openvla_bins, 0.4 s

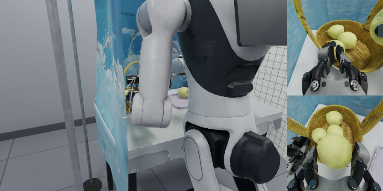R 28 -66 1181, -69 34 64, 64 -15 76, 85. L -69 -4 1136, -31 -19 93, 95 -10 30, 0. Camera 507, 0 -94 -35

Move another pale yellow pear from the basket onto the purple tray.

173 132 142 108 127 102 93 128 128 128 128 128 128 0
